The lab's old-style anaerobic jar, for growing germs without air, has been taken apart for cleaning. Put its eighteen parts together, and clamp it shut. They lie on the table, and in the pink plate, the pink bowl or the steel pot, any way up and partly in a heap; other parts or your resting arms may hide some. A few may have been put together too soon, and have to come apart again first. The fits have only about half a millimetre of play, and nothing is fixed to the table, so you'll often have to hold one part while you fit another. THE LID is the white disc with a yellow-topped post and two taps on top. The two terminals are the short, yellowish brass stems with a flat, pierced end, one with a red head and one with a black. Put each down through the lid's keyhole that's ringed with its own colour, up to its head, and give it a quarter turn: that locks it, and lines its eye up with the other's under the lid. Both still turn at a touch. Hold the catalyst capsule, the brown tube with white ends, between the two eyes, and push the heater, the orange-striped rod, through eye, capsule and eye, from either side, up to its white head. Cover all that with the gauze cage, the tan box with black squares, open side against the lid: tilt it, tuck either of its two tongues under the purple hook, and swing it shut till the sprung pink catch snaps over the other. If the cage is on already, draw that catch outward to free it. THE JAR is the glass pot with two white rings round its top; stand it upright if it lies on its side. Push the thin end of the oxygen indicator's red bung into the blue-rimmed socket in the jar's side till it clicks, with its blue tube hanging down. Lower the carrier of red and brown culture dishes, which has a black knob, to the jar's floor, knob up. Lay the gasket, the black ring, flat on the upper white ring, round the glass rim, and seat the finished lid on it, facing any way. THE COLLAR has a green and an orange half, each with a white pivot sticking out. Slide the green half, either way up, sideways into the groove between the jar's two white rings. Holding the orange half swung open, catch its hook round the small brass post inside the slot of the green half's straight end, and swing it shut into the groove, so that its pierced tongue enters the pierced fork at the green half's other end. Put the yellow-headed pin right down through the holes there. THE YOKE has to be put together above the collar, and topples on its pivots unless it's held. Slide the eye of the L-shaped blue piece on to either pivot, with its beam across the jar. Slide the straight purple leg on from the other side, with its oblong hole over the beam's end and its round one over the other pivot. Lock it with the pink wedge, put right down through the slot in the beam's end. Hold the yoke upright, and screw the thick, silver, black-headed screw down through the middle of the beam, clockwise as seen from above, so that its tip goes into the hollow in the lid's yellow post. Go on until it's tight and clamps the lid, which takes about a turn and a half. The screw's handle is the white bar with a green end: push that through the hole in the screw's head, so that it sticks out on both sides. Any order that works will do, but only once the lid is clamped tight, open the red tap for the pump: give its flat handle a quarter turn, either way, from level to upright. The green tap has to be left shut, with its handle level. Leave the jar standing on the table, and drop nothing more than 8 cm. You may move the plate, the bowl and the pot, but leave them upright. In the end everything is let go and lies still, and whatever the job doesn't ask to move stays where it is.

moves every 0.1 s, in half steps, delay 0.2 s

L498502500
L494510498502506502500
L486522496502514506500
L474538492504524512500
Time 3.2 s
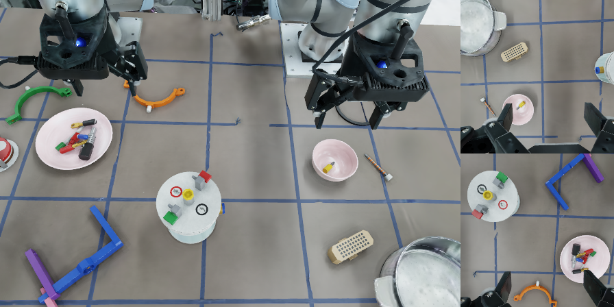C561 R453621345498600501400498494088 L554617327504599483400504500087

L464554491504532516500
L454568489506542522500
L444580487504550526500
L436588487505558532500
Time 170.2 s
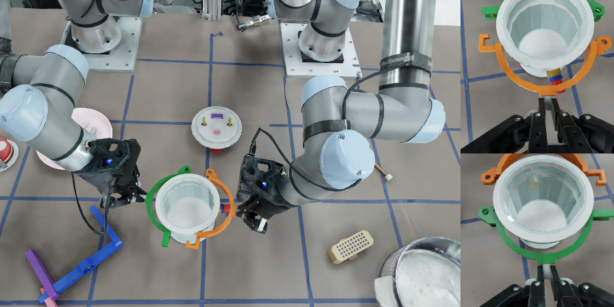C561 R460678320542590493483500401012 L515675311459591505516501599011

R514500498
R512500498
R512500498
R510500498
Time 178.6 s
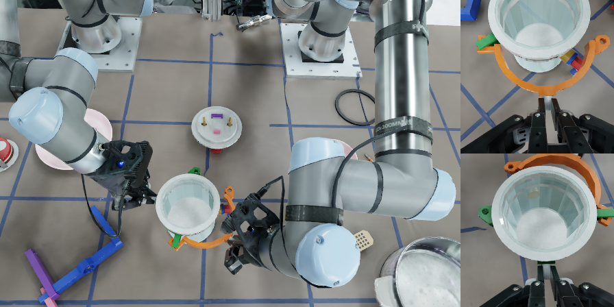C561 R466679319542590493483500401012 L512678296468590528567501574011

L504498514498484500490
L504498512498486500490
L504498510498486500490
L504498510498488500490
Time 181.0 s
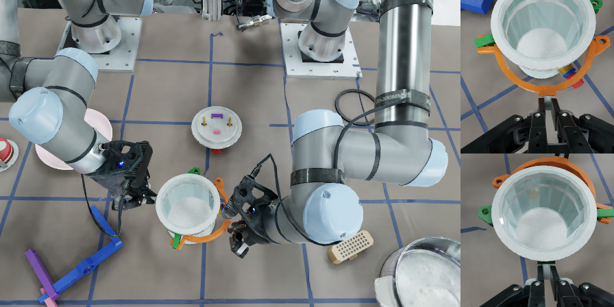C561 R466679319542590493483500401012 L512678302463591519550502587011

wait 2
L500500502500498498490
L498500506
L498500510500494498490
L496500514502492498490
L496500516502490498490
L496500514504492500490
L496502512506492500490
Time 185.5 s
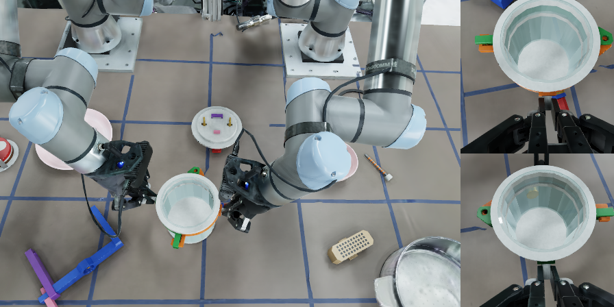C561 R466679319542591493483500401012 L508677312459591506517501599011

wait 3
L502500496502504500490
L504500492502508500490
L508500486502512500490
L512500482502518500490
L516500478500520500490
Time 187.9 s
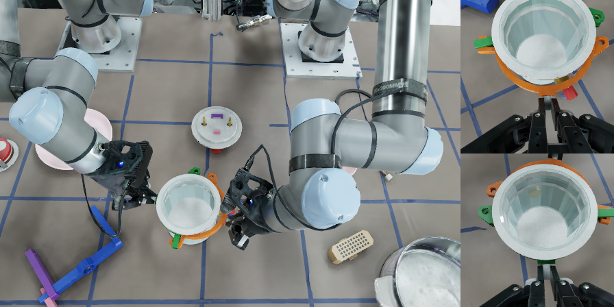C561 R466679319542591493483500401012 L510677306462591517541500591011

L508500488498508498490
L508502490498508498490
L508502490498508500490
L508502490500506500490
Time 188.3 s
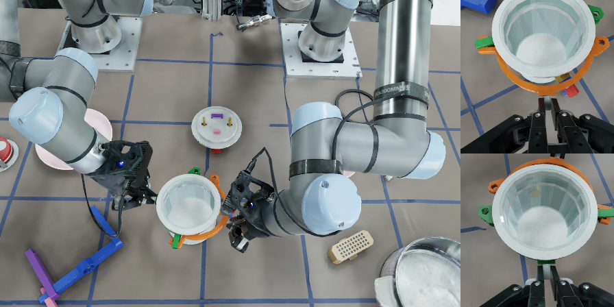C561 R466679319542590493483500401012 L511677305463591518544500590011

L508502490500506500490
L508502490500506498490
L508502490500506498490
L508502492
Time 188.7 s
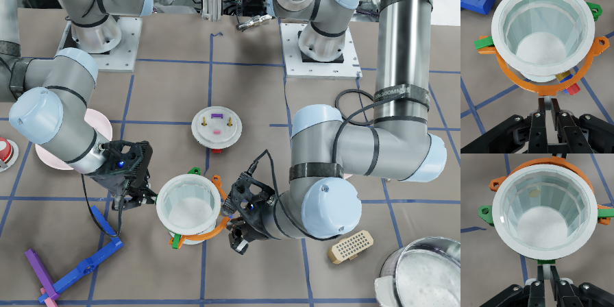C561 R466679319542590493483500401012 L511677304463591519547501588011

L508502494
L506502496
L506502498
L506502498
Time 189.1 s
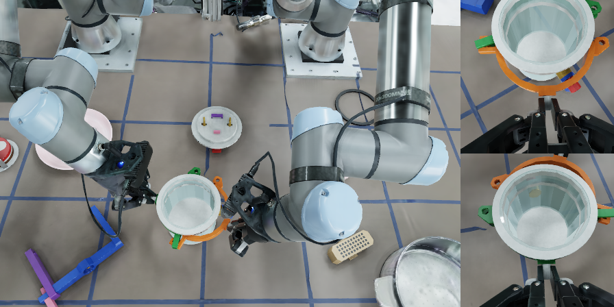C561 R466679319542590493483500401012 L511677303464591520549500587011

L504502498
L504502498
hold
hold
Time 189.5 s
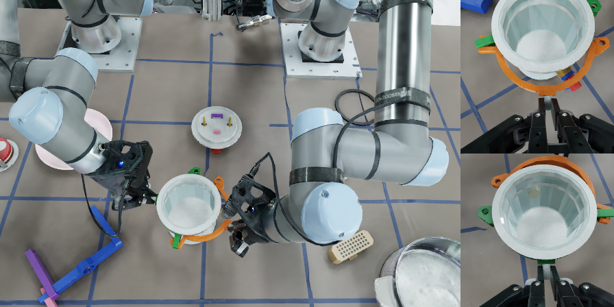C561 R466679319542590493483500401012 L512677303464591520549500587011

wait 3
L498500504500498502490
L496500506500496502490
L496500510500492504490
L494498512502490504490
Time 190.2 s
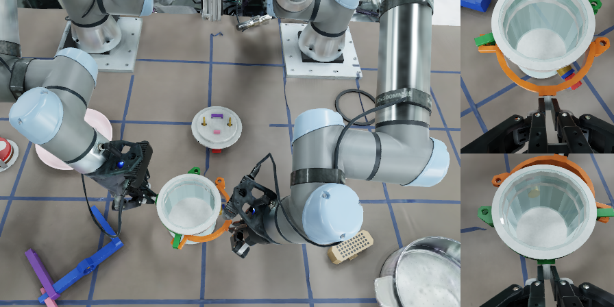C561 R466679319542590493483500401012 L512677303464591520549500587011

L494498514502490504490
L494496512504490504490
L494496510504492502490
L496496508504492502490
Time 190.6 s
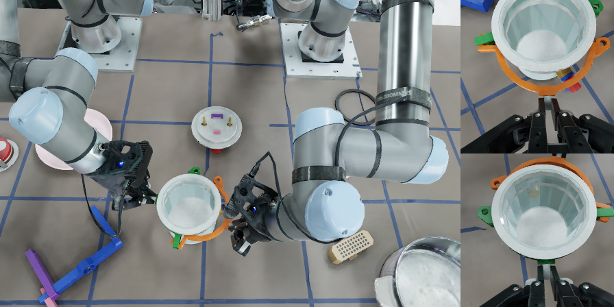C561 R466679319542590493483500401012 L512678304462591519546500589011

L496496508504492502490
L496496510504492502490
L494496510502492500490
L494494512500490500490
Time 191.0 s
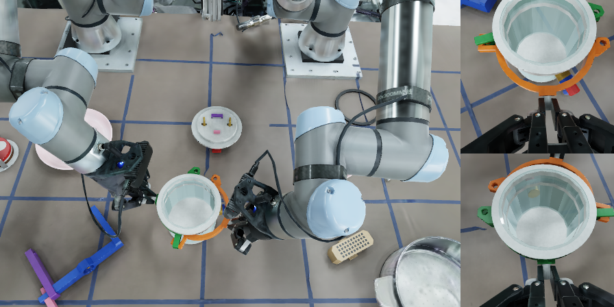C561 R466679319542591493483500401012 L511678305461590520543499590011

L494494512500490500490
L492494514498488500490
L492496516498486500490
L490496518498484500490
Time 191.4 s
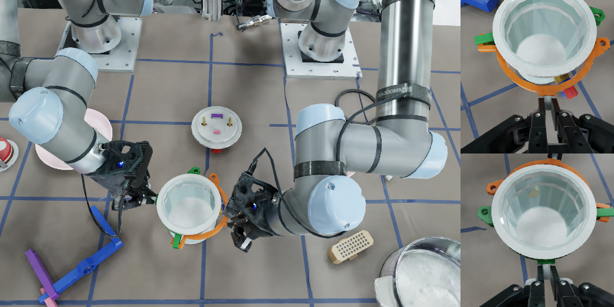C561 R466679319542591493483500401012 L511678306460590519539498592011

L492496514498486500490
L490496514498486500490
L490496514498488500490
L490496514498488500490
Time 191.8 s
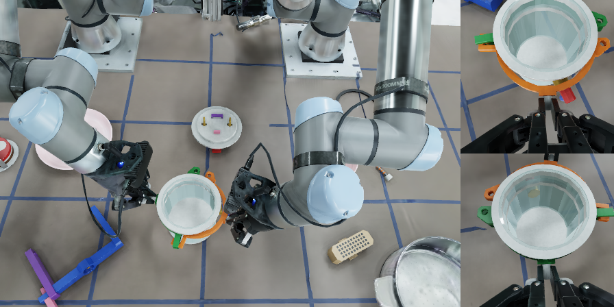C561 R466679319542591493483500401012 L510678308459590516533499594011

L492496512498490500490
L492496510498490500490
L492496510498492500490
L492496510500492500490
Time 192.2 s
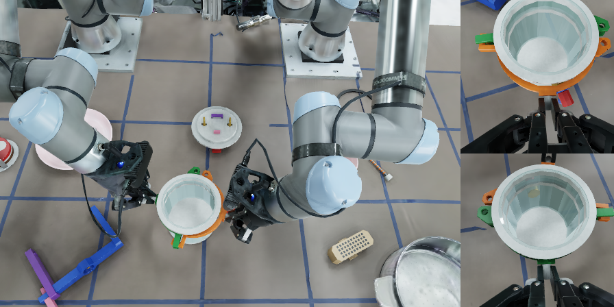C561 R466679319542591493483500401012 L510678309458590513528499596011

L492496510500492500490
L492496510500492500490
L492496510500492500490
L492496510500494500490
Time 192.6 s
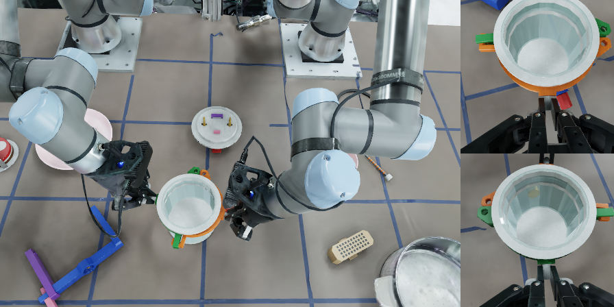C561 R466679319542591493483500401012 L509678310458590511525499597011

L492496510500494500490
L492496510500494500490
L490496510500494500490
L492496510498494500490
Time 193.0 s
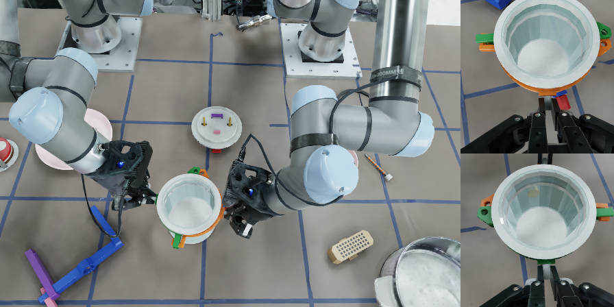C561 R466679319542591493483500401012 L509678311458590510522499598011

L492496508498494500490
L492498508498494500490
L492498508500494500490
L492498508500494500490
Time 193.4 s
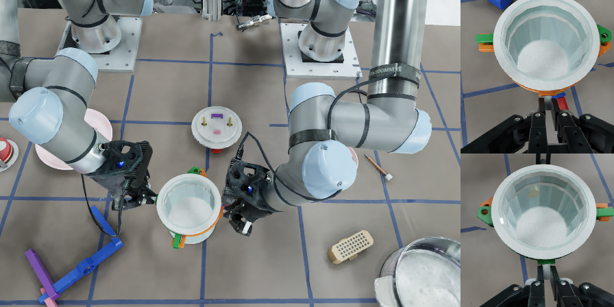C561 R466679319542591493483500401012 L508678312458590509519499598011

L492496508
L494496506
L494496504
L496496504
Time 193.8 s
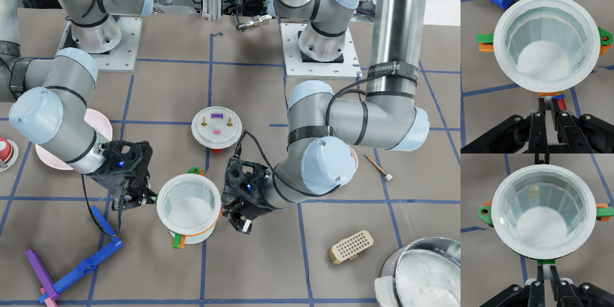C561 R466679319542591493483500401012 L508678312457590508516499599011

L496498504
L496498502
L496498502
L496498502
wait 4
L502500496500504500490
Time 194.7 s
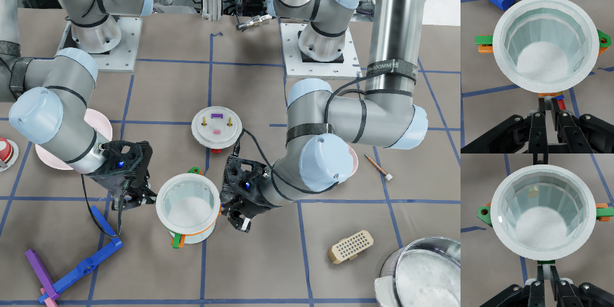C561 R466679319542591493483500401012 L507677313457590507516500599011

L504500492500508500490
L508500486500514502490
L510502478502518502490
L514502474502522502490
L516502474502522500490
L514502476502520500490
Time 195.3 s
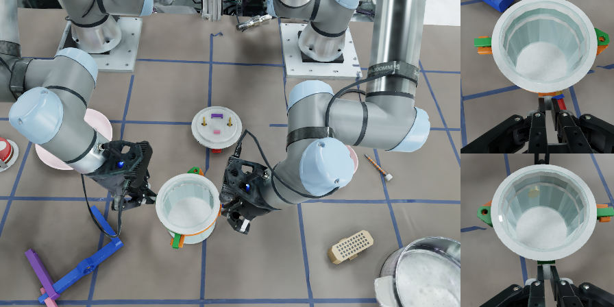C561 R466679319542591493483500401012 L508677312458590510521499598011

L514502478500518500490
L514502478500518500490
L514502480500516500490
L512502482500512500490
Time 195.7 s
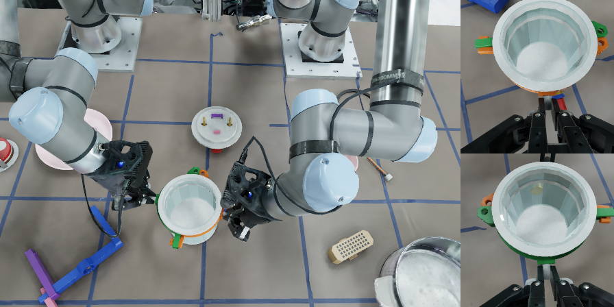C561 R466679319542591493483500401012 L509677309458590514529499596011

L510502484500512500490
L510504484500512500490
L510504484500512500490
L510504484500512500490
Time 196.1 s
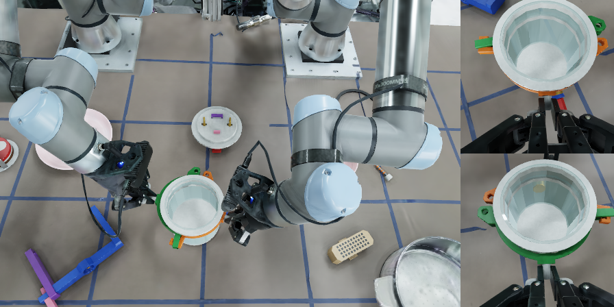C561 R466679319542590493483500401012 L510677308459590516535499594011

L510502486500510500490
L508502486500508500490
L508502486498508500490
L508502488498508498490
